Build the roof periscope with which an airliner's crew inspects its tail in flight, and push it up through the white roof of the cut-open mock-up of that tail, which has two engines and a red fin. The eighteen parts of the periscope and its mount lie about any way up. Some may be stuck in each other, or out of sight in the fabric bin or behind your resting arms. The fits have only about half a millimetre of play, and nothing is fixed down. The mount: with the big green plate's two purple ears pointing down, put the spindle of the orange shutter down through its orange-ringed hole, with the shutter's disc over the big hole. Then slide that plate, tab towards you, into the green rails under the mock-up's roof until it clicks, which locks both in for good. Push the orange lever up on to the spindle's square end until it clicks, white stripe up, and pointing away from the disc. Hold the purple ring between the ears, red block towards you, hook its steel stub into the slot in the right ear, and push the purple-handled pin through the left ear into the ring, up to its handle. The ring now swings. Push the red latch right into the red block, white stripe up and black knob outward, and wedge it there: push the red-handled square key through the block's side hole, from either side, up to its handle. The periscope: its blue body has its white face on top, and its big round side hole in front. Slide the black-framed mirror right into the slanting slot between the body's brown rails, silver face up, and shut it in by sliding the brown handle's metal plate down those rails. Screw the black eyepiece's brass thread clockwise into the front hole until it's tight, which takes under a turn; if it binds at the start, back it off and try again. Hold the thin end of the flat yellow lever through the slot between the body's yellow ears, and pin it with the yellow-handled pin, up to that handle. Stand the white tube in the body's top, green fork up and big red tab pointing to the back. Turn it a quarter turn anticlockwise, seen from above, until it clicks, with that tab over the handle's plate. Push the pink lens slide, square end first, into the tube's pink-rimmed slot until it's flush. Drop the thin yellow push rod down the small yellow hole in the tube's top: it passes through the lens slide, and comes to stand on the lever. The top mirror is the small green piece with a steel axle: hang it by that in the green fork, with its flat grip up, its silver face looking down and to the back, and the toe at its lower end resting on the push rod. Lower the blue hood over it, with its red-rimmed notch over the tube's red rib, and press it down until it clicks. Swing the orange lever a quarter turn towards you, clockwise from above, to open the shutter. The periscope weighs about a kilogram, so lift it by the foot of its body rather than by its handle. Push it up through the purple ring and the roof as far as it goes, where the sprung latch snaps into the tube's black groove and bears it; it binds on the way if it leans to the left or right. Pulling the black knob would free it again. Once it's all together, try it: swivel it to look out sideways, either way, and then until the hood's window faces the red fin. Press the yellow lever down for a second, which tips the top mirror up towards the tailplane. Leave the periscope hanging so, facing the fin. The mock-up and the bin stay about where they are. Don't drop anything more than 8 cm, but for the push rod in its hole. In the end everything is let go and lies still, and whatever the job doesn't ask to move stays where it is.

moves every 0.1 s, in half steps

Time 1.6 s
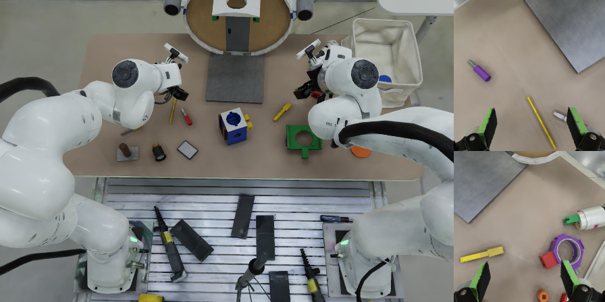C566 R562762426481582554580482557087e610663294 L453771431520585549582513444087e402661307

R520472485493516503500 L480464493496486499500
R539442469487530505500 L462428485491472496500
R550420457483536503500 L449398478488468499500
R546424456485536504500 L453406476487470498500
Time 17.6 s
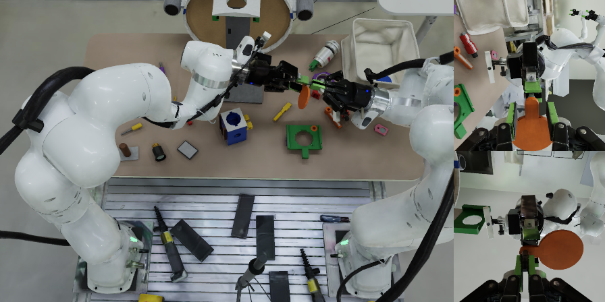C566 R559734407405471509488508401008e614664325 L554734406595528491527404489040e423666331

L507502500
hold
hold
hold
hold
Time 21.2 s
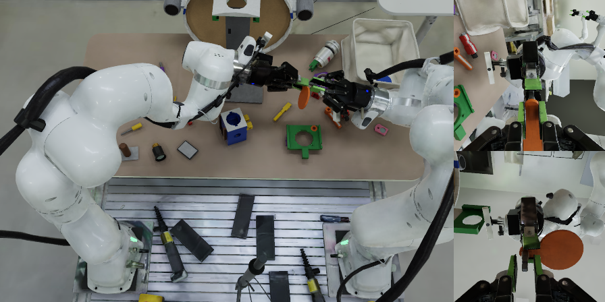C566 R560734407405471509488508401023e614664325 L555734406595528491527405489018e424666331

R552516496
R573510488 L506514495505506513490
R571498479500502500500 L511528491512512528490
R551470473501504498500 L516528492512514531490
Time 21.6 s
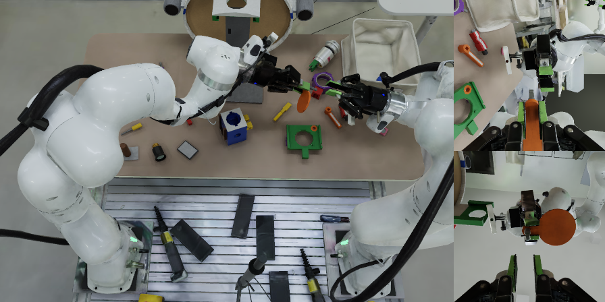C566 R573735404405471510487508401023e617665325 L556738404591540488538409482018e425667331

R540450467500508500500 L513522495510510524490
R531444463500508500500 L508524496508510520490
R535448486498510499500 L509522494509508521490
R540446506500510500500 L511520495508510523490
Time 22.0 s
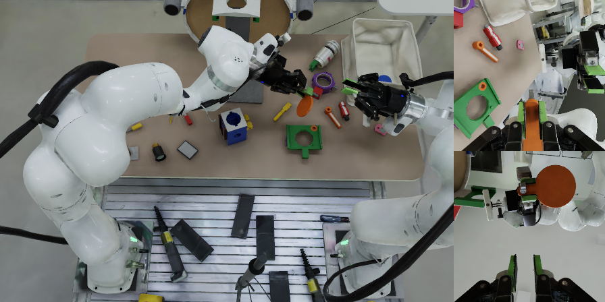C566 R580724400406471516480508402023e618662308 L558743403582554485549418472018e428668333

R538444519500508500500 L511520495508508523490
R534450529500508500500 L510520497508508523490
R533452540500508500500 L510522497511510523490
R532452545498508499500 L509522494509510521490
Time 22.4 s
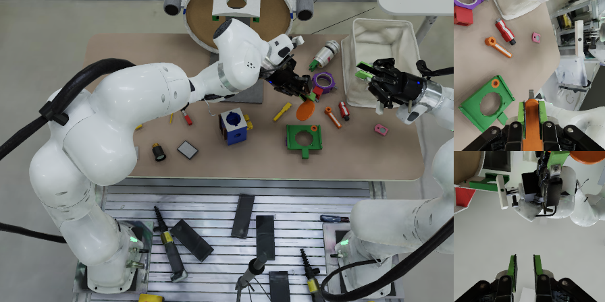C566 R587714405407471521475509403023e617662303 L560747402573566484558427464018e431670334

R527458551498506499500 L510522497509508521490
R527462556499506502500 L508522496508508523490
R523466561499506502500 L508520496508508523490
R522470562 L510520497508510523490
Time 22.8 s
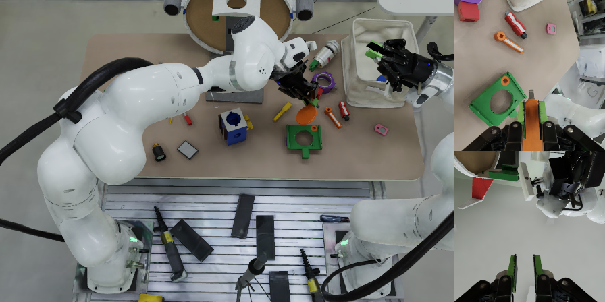C566 R593705417408471526471508405023e618662306 L562752400559579484567441455018e436672335

R522468562500504500500 L508520499511510523490
R522468565500506500500 L510518497509508521490
R513484541 L511524495511510525490
R501496513 L511530495512512531490
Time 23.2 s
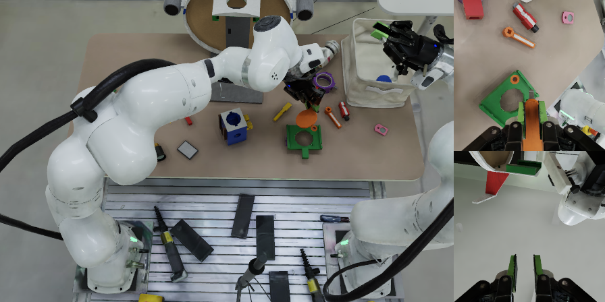C566 R596700427409472529468508406023e618663311 L564757399544589487571457445018e442676336

L516530494514512535490
L516528494516514533490
L512528496516514533490
L511528498514512532490
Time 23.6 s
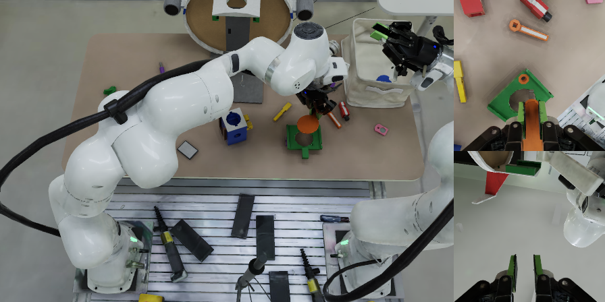C566 R596701426409471529468507406023e618662311 L567764397520598494572480434018e452684338

L511530498512510531490
L511530498512510528490
L507524500509508521490
L505516503505504511490
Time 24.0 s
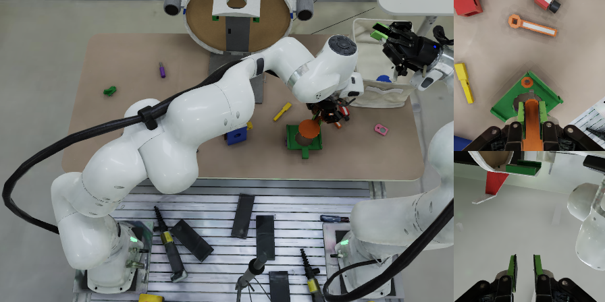C566 R596700426409471529468508406023e618662311 L569770395503600500569498428018e462693338

L499512504
L497514505
L499516502502500501490
L500516500
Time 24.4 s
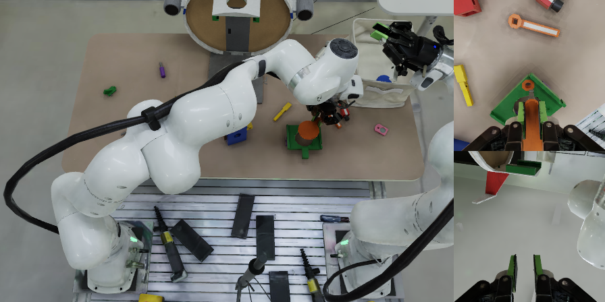C566 R596700426409471529468508406023e618662311 L569773396502600500569499428018e463694339

L499514502502500504490
L499512504
L499506504
hold
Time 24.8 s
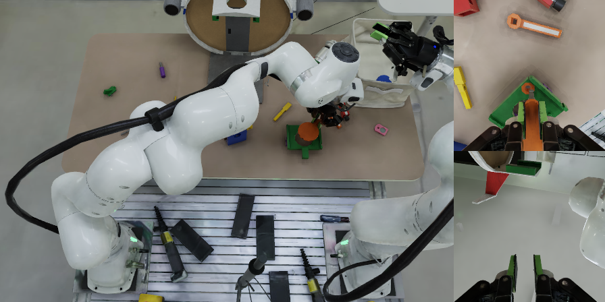C566 R596701426409471529468508406023e618662311 L569775396501600501569500428018e464695339

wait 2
L496502502
L494506501
L494510501
L496510502
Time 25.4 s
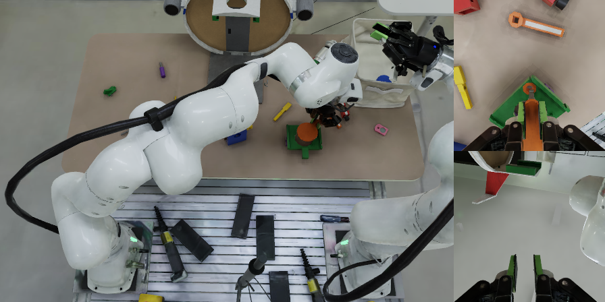C566 R596701426409471529468508406023e618662311 L569776396500600501569500428018e463695339

L497508500
L499508502502500501490
L499508502
L500510500
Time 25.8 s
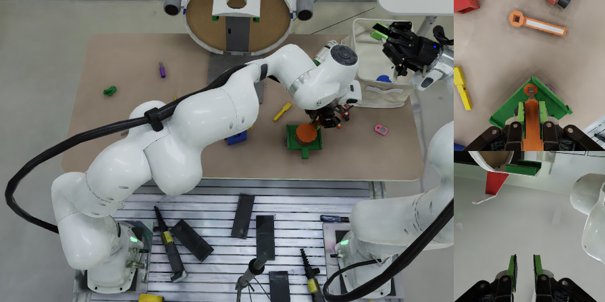C566 R596701426409471529468508406023e618662311 L568777396500600501569501428018e463695339

L502514501
L500516503
L502512501
L500512500
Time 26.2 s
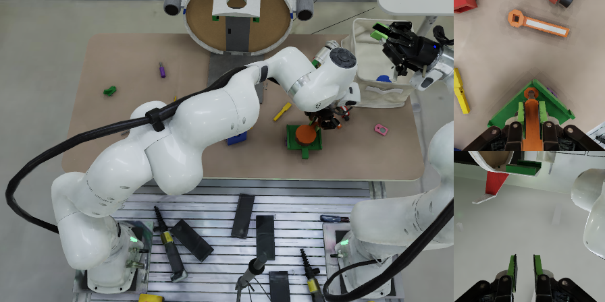C566 R596701426409471529468508406023e618662311 L568780396500600502569501428018e464696339

L500512500
L500514500
L502514501
L502514501
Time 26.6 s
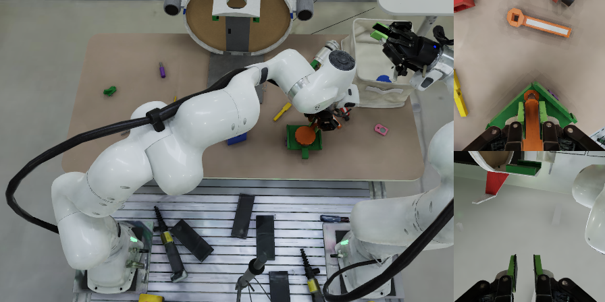C566 R596701426409471529468508406023e618662311 L568782396500600502569501428018e464696339

L502514501
L502508501
hold
hold
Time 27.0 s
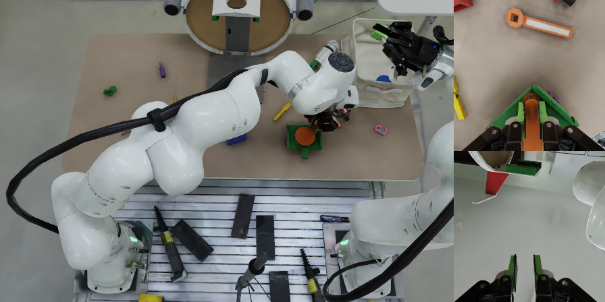C566 R596701426409471529468508406023e618662311 L568784396500600502569501428018e464696339

hold
hold
L500500500500500500514
L500500500500500500509
L500500500500500500509
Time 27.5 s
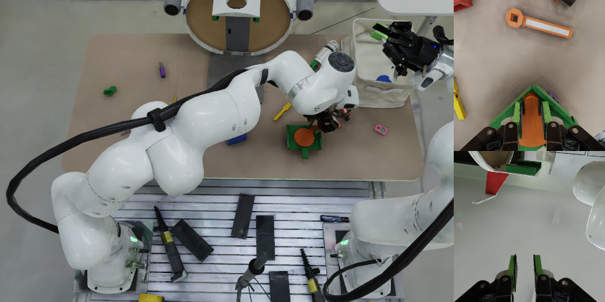C566 R596701426409471529468508406023e618662311 L568784396500600502569501428026e464696339

hold
hold
hold
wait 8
L502478501500502500500
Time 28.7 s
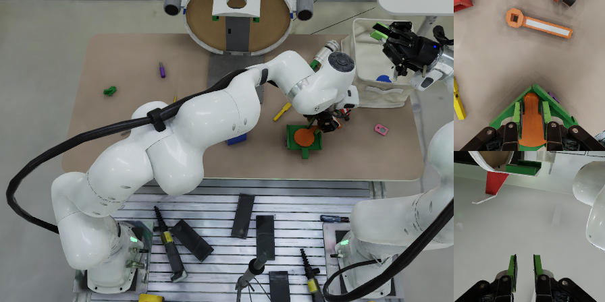C566 R596701426409471529468508406023e618662311 L568783396500600502569501428027e464696339

L500454503498504499500
L505456513497518493516
L508478523497532490516
L515508528496536488512
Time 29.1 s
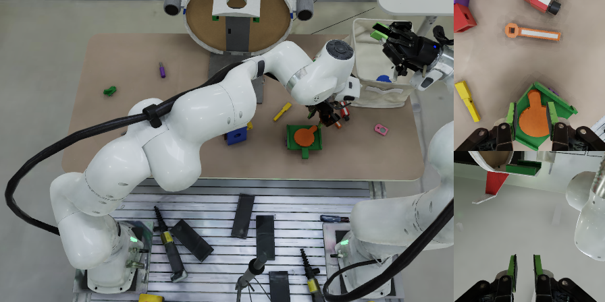C566 R596701426409471529468508406023e618662311 L570777400505600500557498418041e462696341

L517512524496536488500
L517508524498536486500
L515508528498536486500
L515508528499536484500
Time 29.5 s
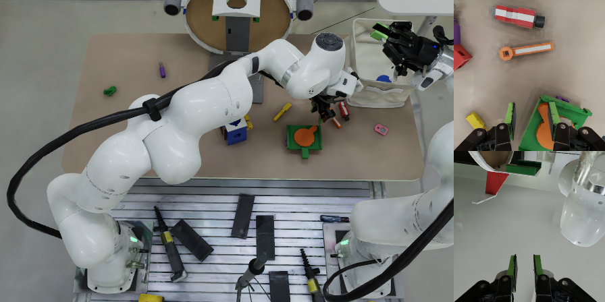C566 R596701426409471529468508406023e618662311 L573779405514599497532492406043e462698346

L517508527499534484500
L517508524500534483500
L517510527500534483500
L516510529503534482500
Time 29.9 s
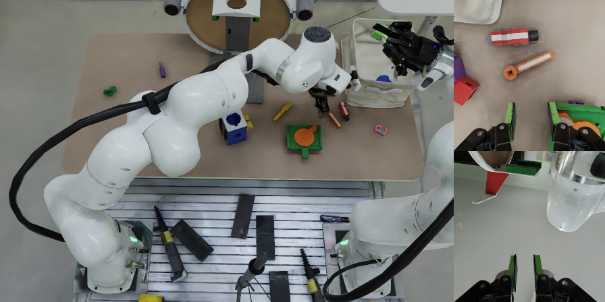C566 R596701426409471529468508406023e618662311 L576781411524597493507491401043e460700351

L516508529504534481500
L515506523506530482500
L513506519503526485500
L511506515504520488500
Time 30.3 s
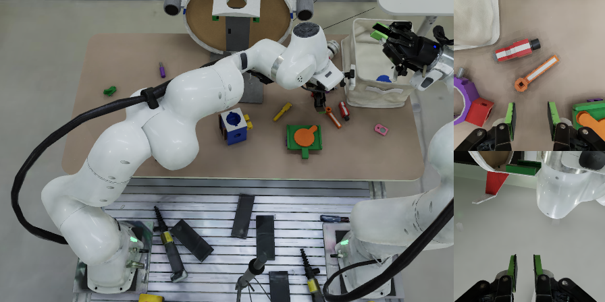C566 R596701426409471529468508406023e618662311 L578782416533594490485495401043e459703355

L509504509500510493500
L505504506502508494500
L507502507503514492500
L508504513504514491500
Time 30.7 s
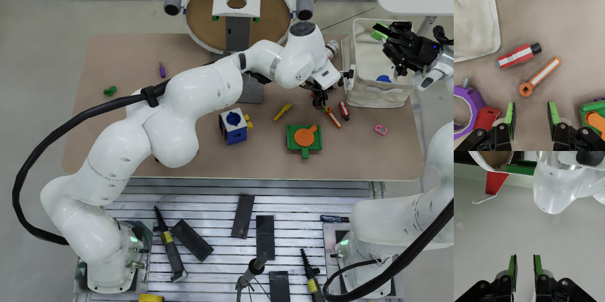C566 R596701426409471529468508406023e618662311 L579782417537593490478498402043e459704356

L507506515503514490500
L509504509501512491500
L505502503501506496500
hold
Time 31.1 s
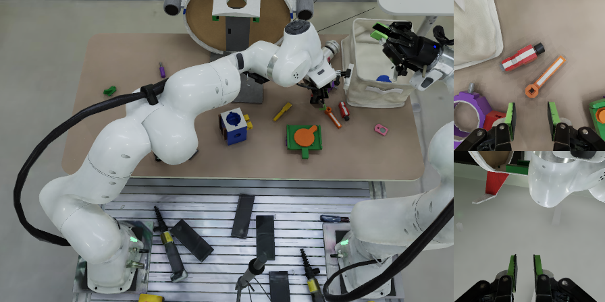C566 R596701426409471529468508406023e618662311 L580783420540591488471501404043e458706358

hold
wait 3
L507514497
L510526497
L514532498
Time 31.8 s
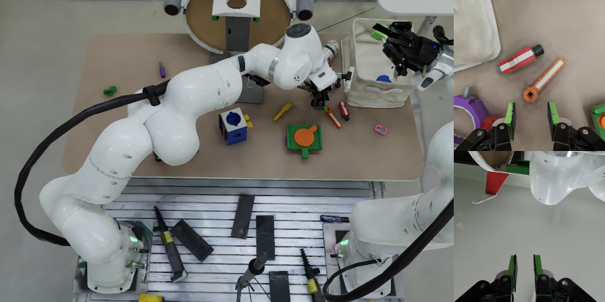C566 R596701426409471529468508406023e618662311 L581785419540591488471500404043e459706358

L509518501
L507508500
L506510499
L507518497
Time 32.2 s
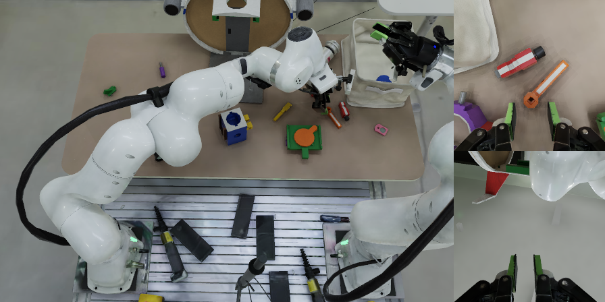C566 R596701426409471529468508406023e618662311 L583789418540591488470501404043e460709359

L504514501
L504510501
L506510499
L507514500
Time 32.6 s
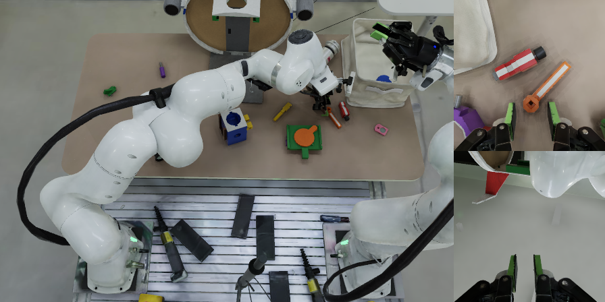C566 R596701426409471529468508406023e618662311 L584791418540591488470501404043e461711359

L504508501
hold
hold
hold
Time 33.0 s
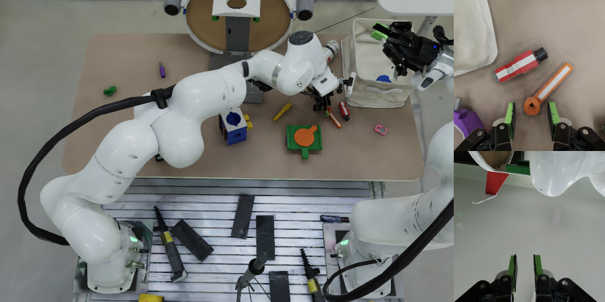C566 R596701426409471529468508406023e618662311 L584792418541591488471501404043e461711359

hold
hold
L500502500500500500460
L500502500500500500460
L500500500500500500462
